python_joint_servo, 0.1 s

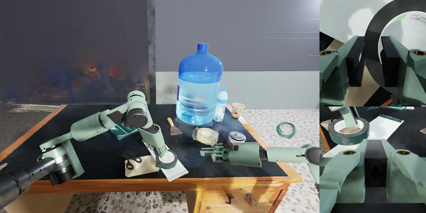R joints 114 -71 -75 -109 74 80 -32, 573 -181 109, 44 81 -40, 88 -47 1, 0. L joints 14 94 -39 -81 -51 100 -47, 613 10 61, 28 -21 -94, -57 -82 1, 15. Torso joints 413. Base. Camera 97 -1 568, 89 1 -46, 2 -100 0
right.servo_j([1.990, -1.232, -1.314, -1.899, 1.286, 1.397, -0.566])
right.gripper.move(0.000)
left.servo_j([0.244, 1.642, -0.673, -1.411, -0.890, 1.752, -0.824])
left.gripper.move(0.015)
torso.move(0.413)
base.move(0.000, 0.000, 0.000)

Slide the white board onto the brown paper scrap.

left.servo_j([0.272, 1.639, -0.659, -1.411, -0.872, 1.729, -0.819])
left.gripper.move(0.000)
base.move(0.000, 0.000, 0.001)
